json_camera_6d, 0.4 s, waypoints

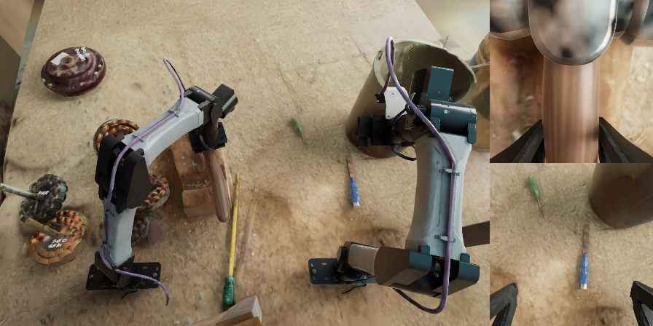R 324 -71 706, 0 -1 100, 100 -1 0, 90. L -115 -47 902, -10 36 93, 95 -24 20, 38. Camera 904, -1 -48 -88
{"right": {"position": [0.324, -0.071, 0.706], "rotation": [-0.011, -1.000, -0.014, 1.000, -0.011, 0.004], "gripper": 0.090}, "left": {"position": [-0.115, -0.047, 0.902], "rotation": [-0.293, -0.901, 0.319, 0.950, -0.239, 0.199], "gripper": 0.038}}

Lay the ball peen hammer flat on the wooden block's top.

{"right": {"position": [0.324, -0.071, 0.706], "rotation": [-0.011, -1.000, -0.015, 1.000, -0.012, 0.004], "gripper": 0.090}, "left": {"position": [-0.159, -0.067, 0.904], "rotation": [-0.325, -0.900, 0.290, 0.943, -0.286, 0.169], "gripper": 0.001}}
